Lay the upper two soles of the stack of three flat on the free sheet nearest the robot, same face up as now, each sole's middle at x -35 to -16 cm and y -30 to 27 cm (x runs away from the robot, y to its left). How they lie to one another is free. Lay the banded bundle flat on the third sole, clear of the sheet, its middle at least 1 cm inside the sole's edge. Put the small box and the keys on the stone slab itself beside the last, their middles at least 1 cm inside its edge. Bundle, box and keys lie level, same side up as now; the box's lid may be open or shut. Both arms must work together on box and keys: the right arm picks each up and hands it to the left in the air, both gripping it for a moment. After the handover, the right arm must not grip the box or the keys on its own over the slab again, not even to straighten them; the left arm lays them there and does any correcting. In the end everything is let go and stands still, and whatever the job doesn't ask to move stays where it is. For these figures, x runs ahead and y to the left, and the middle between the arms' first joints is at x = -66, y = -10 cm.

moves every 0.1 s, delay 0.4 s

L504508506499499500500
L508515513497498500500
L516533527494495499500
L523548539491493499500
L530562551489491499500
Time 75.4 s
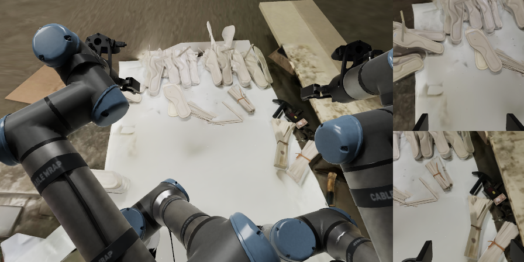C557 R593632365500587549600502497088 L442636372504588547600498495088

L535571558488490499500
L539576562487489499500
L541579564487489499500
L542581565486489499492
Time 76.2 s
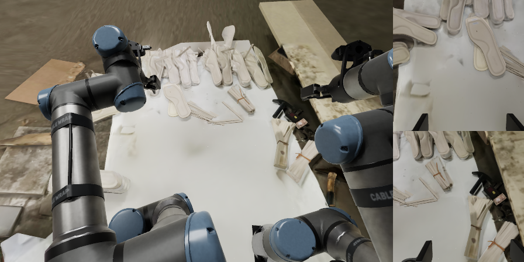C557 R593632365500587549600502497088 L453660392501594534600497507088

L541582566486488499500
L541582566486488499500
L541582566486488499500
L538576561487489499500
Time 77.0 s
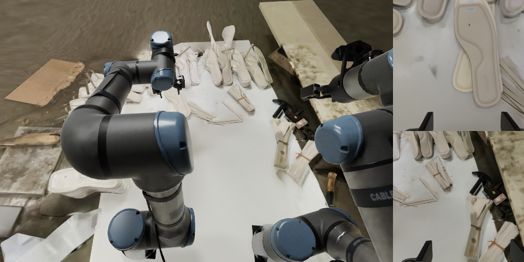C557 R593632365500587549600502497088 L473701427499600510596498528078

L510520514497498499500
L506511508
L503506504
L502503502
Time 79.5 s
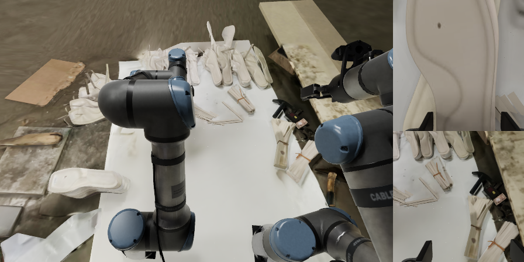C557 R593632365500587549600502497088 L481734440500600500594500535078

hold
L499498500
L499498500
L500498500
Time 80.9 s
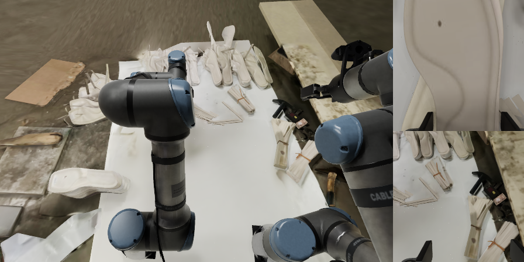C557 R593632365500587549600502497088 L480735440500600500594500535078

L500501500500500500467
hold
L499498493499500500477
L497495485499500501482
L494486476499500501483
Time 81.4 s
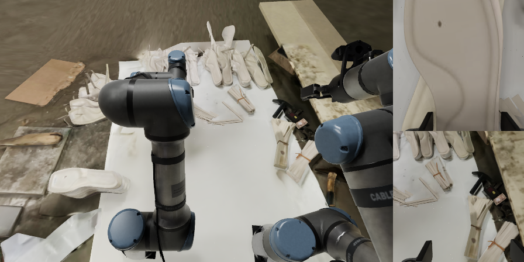C557 R593632365500587549600502497088 L480735440500600500594499535068

L492477469499500500483
L492472470
L493471472
L495478480
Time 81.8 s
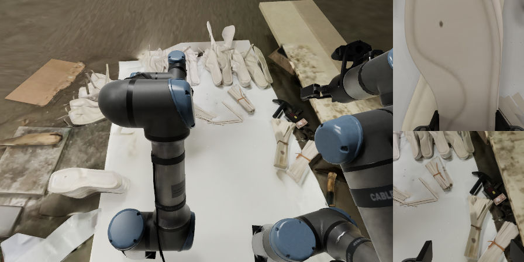C557 R593632365500587549600502497088 L480735438500600500594500535063

L497486487
L499492492
L500496496
L500498498
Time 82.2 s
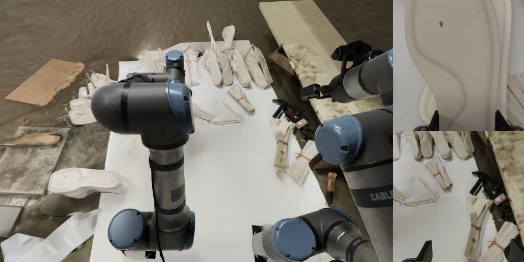C557 R593632365500587549600502497088 L479729432500600500594500535063

hold
hold
hold
L502499489
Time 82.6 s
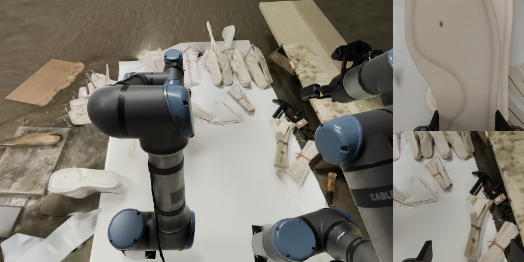C557 R593632365500587549600502497088 L478726429500600500594500535063

L504500478500502500490
L508500455500504500490
L512501435500506500490
L516502416500508500490
L518502403500509500490
L519503396500509500490
L519503392500509500490
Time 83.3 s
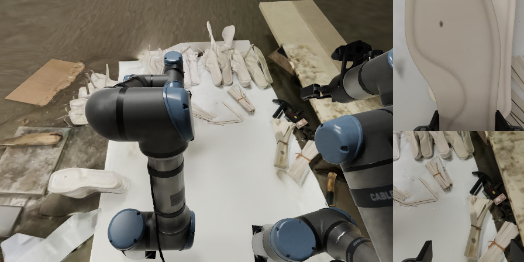C557 R593632365500587549600502497088 L479726422500600499594500533063

L519506396500509500490
L518508401500509500490
L514518420501508500490
L511527437501506500490
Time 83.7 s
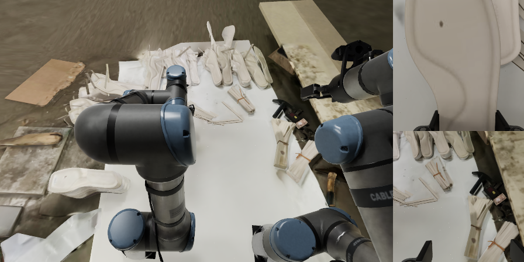C557 R593632365500587549600502497088 L484727399500600499596500526063

L507532459501504500490
L505535475
L503526487
L502519493
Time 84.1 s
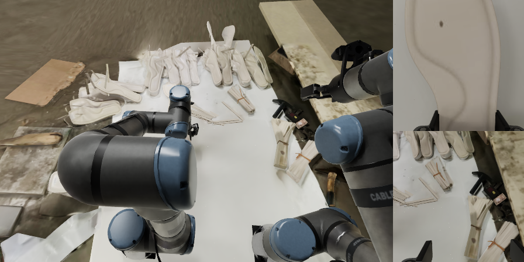C557 R593632365500587549600502497088 L488729377500600499598500520063

L501511497
L501506498
L501504499
L500502499
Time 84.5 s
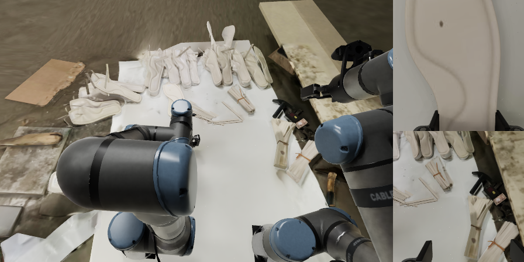C557 R593632365500587549600502497088 L489736371500600500598500518063

L500502500
hold
hold
R500508506497499499500 L500500500499500500518
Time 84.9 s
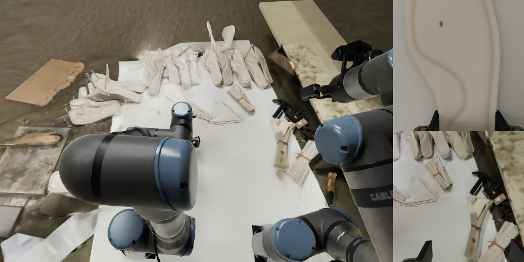C557 R593632365500587549600502497088 L489738371500600500598500518063

R501515512494497498500 L500500500499500500518
R502533527488494496500 L500500500499500500518
R503547539482492494500 L500499501500500500518
R503561550477489493500 L500489501500499500517
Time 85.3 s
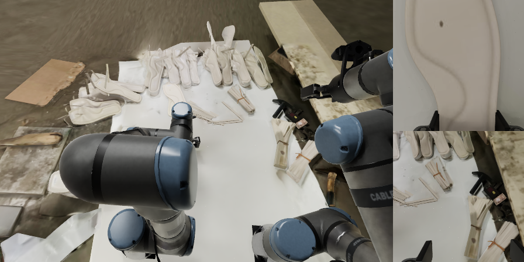C557 R593632365500587549600502497088 L489738371500600500598500518063

R504571558473488492500 L500478501
R505578562470486491500 L499457511500497500500
R505581565469486491500 L498439522501495500500
R506582566469486491500 L495443548501494500500
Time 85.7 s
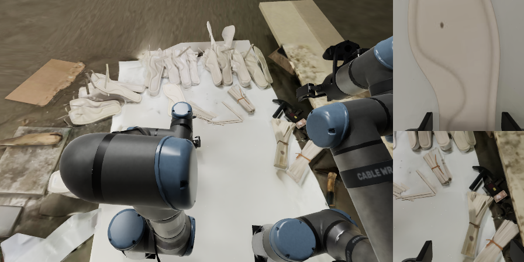C557 R593639370501591542600498501088 L489738370500600499598500518080

R506583566468486491500 L492451570501493500500
R506583567468486491500 L490466588501493500500
R506583567468485490500 L489478600500493500500
R509584565468485490500 L488486607500493500500
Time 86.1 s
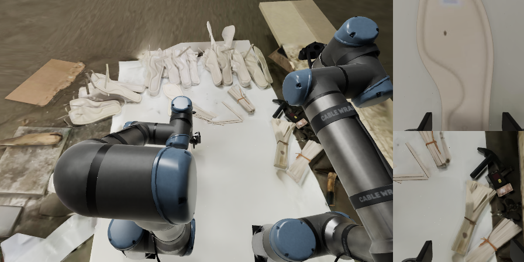C557 R594659387506599516599492515088 L489728374500600499598500520080

R512585564467485490500 L487491610500493500500
R523585558466484490500 L487493611500493500500
R532586553466484490500 L487494612500494500500
R546583543466484490467 L488495604500494500500
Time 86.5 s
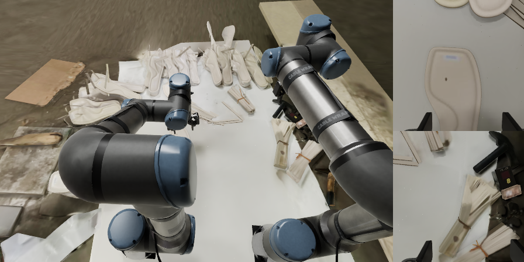C557 R595678403514599491595489529088 L486720395500600500597500526080

R556581534466484489467 L489496597500495500500
R561571524469486490467 L491497578500495500500
R562563516471487491490 L493498562500496501500
R553549510477490493479 L495499541
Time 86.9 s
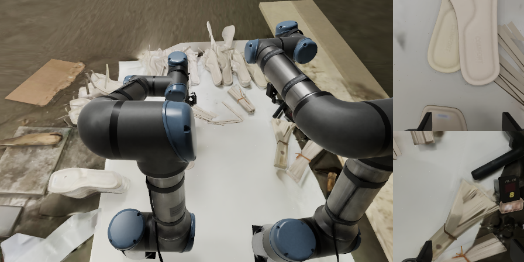C557 R600698417525591467590491544088 L483718422500600500595500531080

R544538506482492495494 L496499525
R530525503488495497500 L497500514
R519515502493497498500 L498500507
R510509501496498499500 L499500503
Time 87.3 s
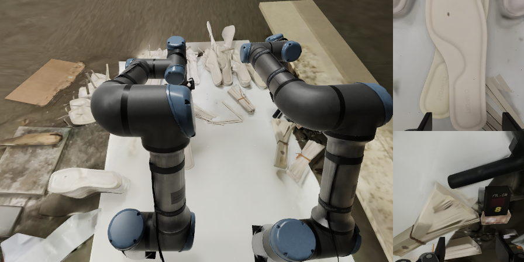C557 R613713423536579451584496554058 L481717439500600500594500534080

R505505500
R503503500
R502502500
hold
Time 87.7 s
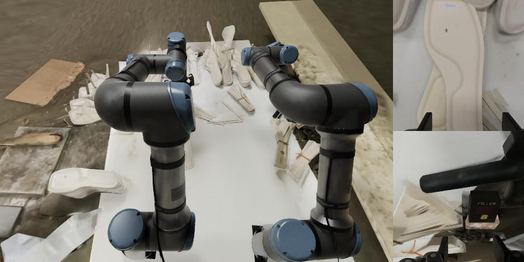C557 R621720424541571444581500559055 L480717444500600500594500535080

hold
hold
hold
hold
hold
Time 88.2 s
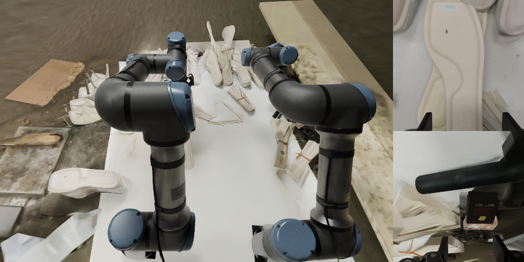C557 R622721424542571443580500560055 L480717444500600499594501535080

hold
hold
hold
hold
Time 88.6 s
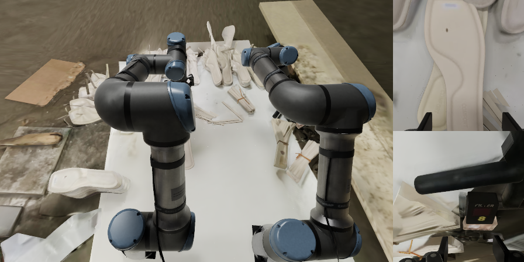C557 R622721424542571443580500560055 L480717443500600500594501535080

R505505500 L500509501
R511511500 L500519501500499499500
R516519500 L500534501
R521525500 L500548500500497499500
R518527499 L500550500
R514527499 L500548500
R509525499 L500542500
R506524499 L500537499
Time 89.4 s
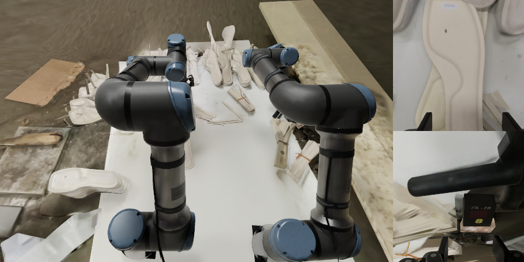C557 R625724424542571443580500560055 L480721444500600500593500536080

R503518500 L500528499
R502512500 L500519499
R501507500 L500512499
R500504499 L500508499
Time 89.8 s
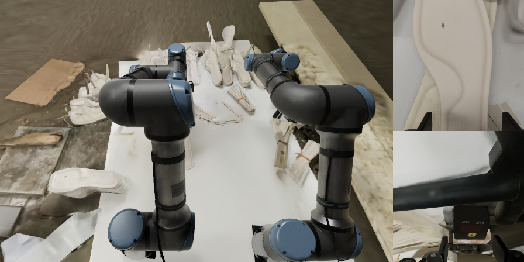C557 R628730424542571443580500560055 L480732444500600501593499537080

R500502499 L500505499
L500504499
L500504499
L500503499
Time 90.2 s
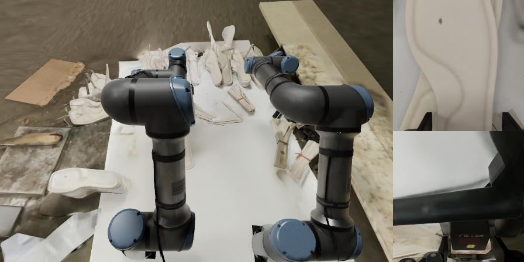C557 R628733424542571443580500560055 L480735444500600501593499537080

L500502499
L500502499
hold
hold
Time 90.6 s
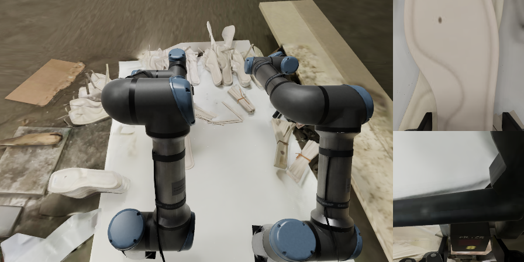C557 R629733424542571443580500560055 L480736444500600500593499538080

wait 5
R500500500500500500463 L499500500500500500465
R500501500500500500463 L499500500500500500465
R500501500500500500463 L500500500500500500465
hold
R499492500500500500475 L501499492500500500474
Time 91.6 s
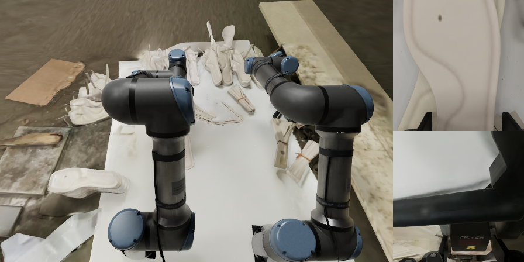C557 R629733424542571443580500560055 L480737444500600500593500538080

R499484500500500500481 L503495481499500500481
R492474499500500500481 L504494471499500500481
R485465499500500500481 L504493463499500500482
R480465499 L505484460
